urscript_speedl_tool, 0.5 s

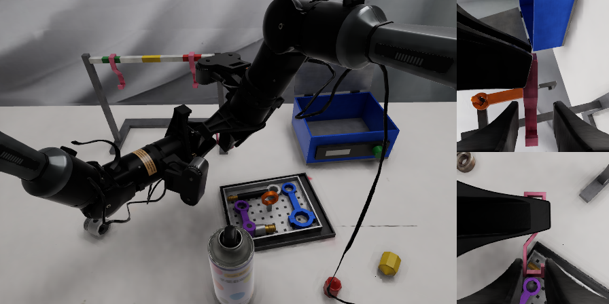R -14 340 396, -36 92 17, 72 16 67, 17. L -50 351 427, 68 16 71, -21 98 -1, 29. Camera 480, -3 68 73, 100 5 0

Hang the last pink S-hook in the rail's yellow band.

speedl(in_tool([0.000, 0.000, 0.000, 0.00, 0.00, 0.00]), a=5) # right
rq_move(250) # right
speedl(in_tool([0.000, 0.000, 0.002, 0.00, 0.00, 0.00]), a=5) # left
rq_move(188) # left
